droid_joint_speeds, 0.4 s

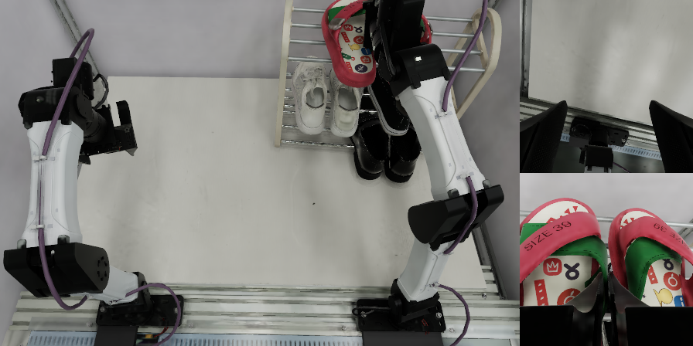R joints 17 107 128 -37 23 -3, 514 -217 437, 96 -11 -25, -7 -99 15, 4. L joints 7 83 97 -80 -5 -7, 278 357 281, 41 12 -90, 27 -96 0, 86. Camera -170 26 975, 50 1 -86, 2 -100 0

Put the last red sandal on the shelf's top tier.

[-0.01, 0.03, -0.01, 0.01, 0.00, -0.01, 1.00, 0.00, 0.00, 0.00, 0.00, 0.00, 0.00, 0.00]
